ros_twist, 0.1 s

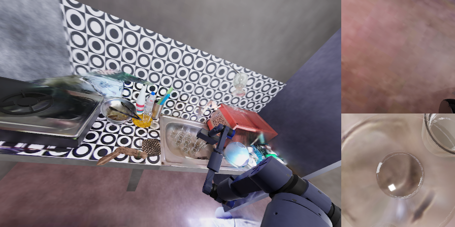R 437 -831 34, 21 -35 -91, -86 -51 0, 81. L 390 426 -244, 42 1 -91, 1 -100 0, 82. Base. Head -41 43. Camera 243 -38 686, 51 -64 -58, -58 -75 32

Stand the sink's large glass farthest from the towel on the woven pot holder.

right_twist: {linear: {x: 0.044, y: 0.008, z: -0.090}, angular: {x: 0.08, y: -0.03, z: -0.04}}
right_gripper: {position: 0.081}
left_twist: {linear: {x: 0.000, y: 0.000, z: 0.000}, angular: {x: 0.00, y: 0.00, z: 0.00}}
left_gripper: {position: 0.082}
cmd_vel: {linear: {x: 0.000, y: 0.000}, angular: {z: 0.00}}
head: {pan: 0.00, tilt: 0.00}
